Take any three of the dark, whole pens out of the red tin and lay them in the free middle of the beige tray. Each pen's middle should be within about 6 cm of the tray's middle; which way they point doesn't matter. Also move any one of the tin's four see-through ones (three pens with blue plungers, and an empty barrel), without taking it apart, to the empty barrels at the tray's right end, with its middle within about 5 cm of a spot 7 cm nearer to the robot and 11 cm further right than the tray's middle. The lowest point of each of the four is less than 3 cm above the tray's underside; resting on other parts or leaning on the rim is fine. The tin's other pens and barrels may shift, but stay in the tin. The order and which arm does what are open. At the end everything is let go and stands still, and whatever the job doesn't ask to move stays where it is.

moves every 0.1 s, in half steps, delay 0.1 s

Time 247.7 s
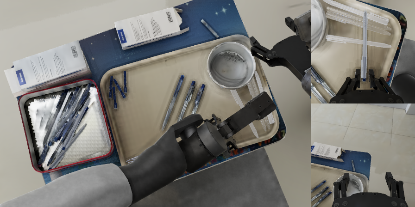C582 R556739322462556573588497548073e612691200 L541787278531593520554500416016e458685234

L501474498
L501454498
L502466505
L500488504e496504492
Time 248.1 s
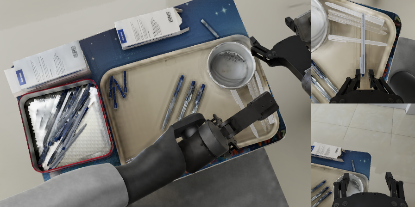C582 R556739322462556573588497548073e612691200 L541782278531593520554500416016e456684234

Le501506492
L502500494
L503500497
hold
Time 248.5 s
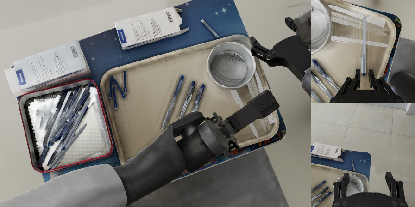C582 R556739322462556573588497548073e612691200 L541781278531593520554501416016e455685234

hold
hold
L484456498
L466412500
L459390508
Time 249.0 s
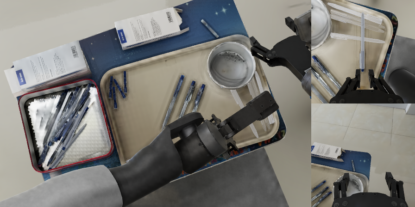C582 R556739322462556573588497548073e612691200 L539776277530593519554499416016e452683233

L459388508
L476432506
L493476508
hold
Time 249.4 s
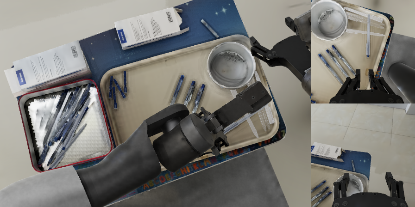C582 R556739322462556573588497548073e612691200 L533759278531593520554500416016e442678232

hold
hold
hold
hold
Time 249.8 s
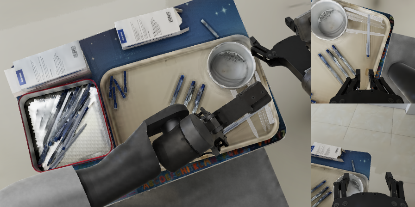C582 R556739322462556573588497548073e612691200 L533759278531593520554500416016e442678231

hold
hold
hold
hold
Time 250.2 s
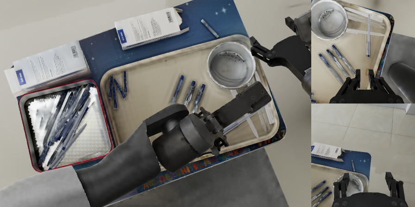C582 R556739322462556573588497548073e612691200 L532759278531593520554500416016e442677231

hold
hold
hold
hold
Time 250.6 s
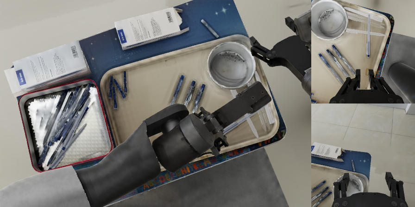C582 R556739322462556573588497548073e612691200 L532759278531593520554500416016e442677231

done
